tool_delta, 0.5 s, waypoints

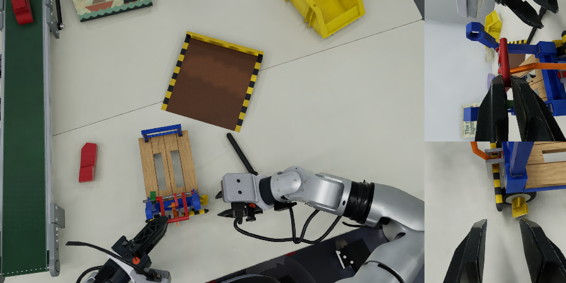R 18 881 186, -76 64 -9, -10 2 99, 29. L -84 806 141, 63 16 76, 2 97 -22, 7. Camera 947, 0 94 34, 100 0 0

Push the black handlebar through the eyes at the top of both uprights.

R478513478466497530502 L500500500500500500493
